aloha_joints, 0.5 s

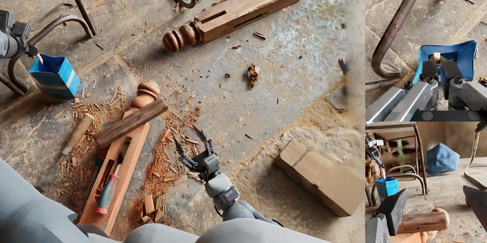R joints -54 64 -42 86 18 30 16, 360 161 291, 65 75 7, 76 -65 -6, 68. L joints -40 -21 125 -55 -106 21 15, 490 730 271, 42 17 -89, 15 -98 -11, 5. Camera 89 81 1199, 32 10 -94, 30 -95 0
[-0.698, -0.358, 2.185, -0.959, -1.851, 0.366, 0.256, 0.05, -0.948, 1.125, -0.738, 1.507, 0.314, 0.520, 0.278, 0.68]

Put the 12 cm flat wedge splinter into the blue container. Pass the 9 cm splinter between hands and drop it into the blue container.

[-0.438, -0.442, 2.103, -0.832, -1.952, 0.272, 0.288, 0.00, -0.951, 1.126, -0.734, 1.508, 0.311, 0.517, 0.276, 0.69]
